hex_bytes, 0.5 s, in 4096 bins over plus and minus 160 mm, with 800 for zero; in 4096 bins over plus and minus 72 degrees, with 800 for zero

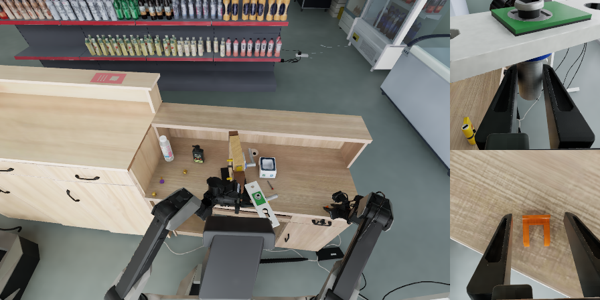R 530 988 463, -24 71 66, 93 -1 36, 42. L 119 759 377, 99 -2 -12, -12 1 -99, 20. Camera 1013, 0 76 65, 100 0 0

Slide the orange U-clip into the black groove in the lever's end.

7CB7FA88A8008008009B8800800800800800800FFF
